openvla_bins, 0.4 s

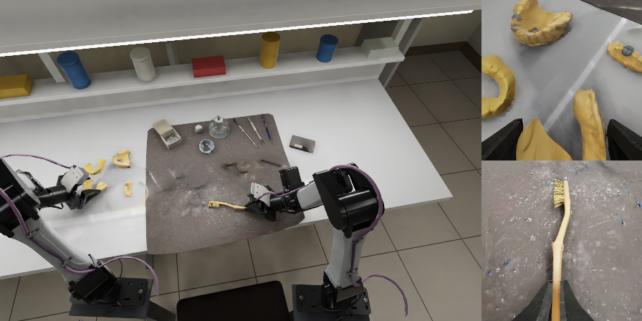R 26 159 977, -85 24 47, 10 -81 58, 5. L -509 87 991, 52 -17 83, 71 62 -32, 61. Camera 924, 2 -54 -84

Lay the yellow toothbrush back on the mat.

128 128 128 128 128 128 0 129 129 128 127 128 127 62
